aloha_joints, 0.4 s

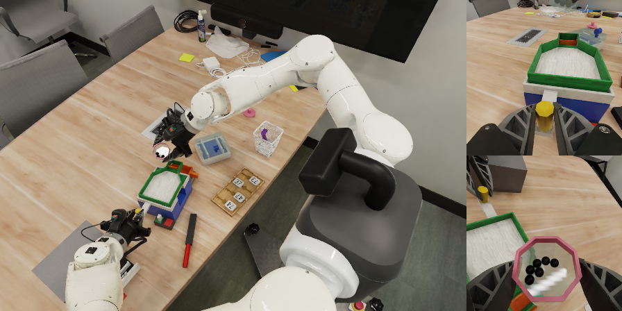R joints 14 -50 -32 -91 63 18 12, 564 -60 208, 49 49 -72, 87 -29 40, 54. L joints 8 -41 30 -73 -76 -12 -33, 524 123 113, 36 -79 -50, -91 -41 0, 18. Camera 31 322 956, 34 -52 -78, -83 -56 1
[0.138, -0.708, 0.523, -1.275, -1.321, -0.212, -0.575, 0.20, 0.246, -0.869, -0.554, -1.582, 1.106, 0.314, 0.215, 0.60]

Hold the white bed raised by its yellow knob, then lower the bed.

[0.062, -0.694, 0.532, -1.346, -1.290, -0.098, -0.542, 0.00, 0.246, -0.869, -0.554, -1.582, 1.106, 0.314, 0.215, 0.14]
